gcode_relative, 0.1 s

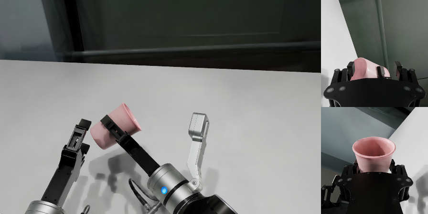R 464 102 126, 78 62 -2, 25 -35 -90, 60. L 422 158 148, 98 -21 1, -5 -18 98, 67. Camera 94 44 562, 71 -5 -70, -3 -100 5

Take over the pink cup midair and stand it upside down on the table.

T1 G91 G1 X1.5 Y-3.5 Z1.1 A2.7 B2.1 C-0.7 S19.2
T2 G91 G1 X-0.9 Y-6.0 Z-1.0 A-1.2 B0.6 C0.1 S66.8
